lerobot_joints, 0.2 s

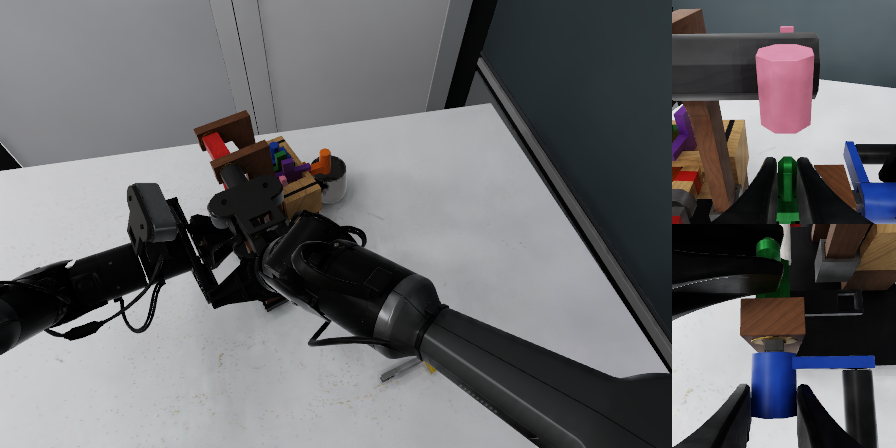R joints 42 101 -80 -9 42 28, 351 -15 181, 47 19 -86, 36 -93 -1, 22. L joints -13 114 -63 69 -60 -50, 413 19 193, 37 -92 -16, -93 -37 -1, 10. Camera 81 -54 646, 57 -9 -81, -16 -99 0
{"right_j1.pos": 41.5, "right_j2.pos": 100.7, "right_j3.pos": -79.8, "right_j4.pos": -9.3, "right_j5.pos": 42.4, "right_j6.pos": 27.6, "right_grip.pos": 21, "left_j1.pos": -12.8, "left_j2.pos": 113.8, "left_j3.pos": -63.2, "left_j4.pos": 69.3, "left_j5.pos": -59.8, "left_j6.pos": -49.9, "left_grip.pos": 9}

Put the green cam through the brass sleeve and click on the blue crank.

{"right_j1.pos": 41.1, "right_j2.pos": 101.6, "right_j3.pos": -80.7, "right_j4.pos": -9.1, "right_j5.pos": 41.9, "right_j6.pos": 27.1, "right_grip.pos": 0, "left_j1.pos": -12.9, "left_j2.pos": 113.8, "left_j3.pos": -63.4, "left_j4.pos": 70.5, "left_j5.pos": -60.6, "left_j6.pos": -50.4, "left_grip.pos": 0}
